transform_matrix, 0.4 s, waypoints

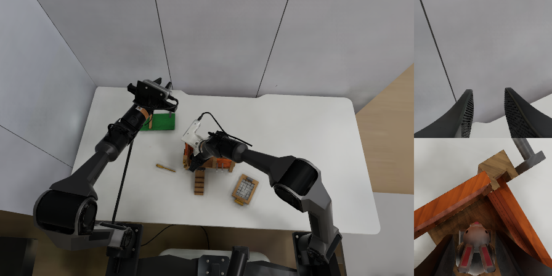R 300 81 83, 18 32 -93, 87 -49 0, 35. L 456 189 312, 90 -36 -22, -39 -92 -9, 28. Camera -32 36 968, 42 1 -91, 4 -100 1
right matrix: 0.458 0.872 0.175 0.300 0.812 -0.490 0.317 0.081 0.362 -0.003 -0.932 0.083; gripper: 0.035
left matrix: 0.173 -0.392 0.904 0.456 -0.171 -0.915 -0.364 0.189 0.970 -0.092 -0.225 0.312; gripper: 0.028

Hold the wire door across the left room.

right matrix: 0.453 0.874 0.176 0.298 0.815 -0.486 0.315 0.074 0.361 0.001 -0.933 0.109; gripper: 0.041
left matrix: 0.170 -0.393 0.904 0.455 -0.168 -0.915 -0.366 0.190 0.971 -0.090 -0.221 0.312; gripper: 0.035
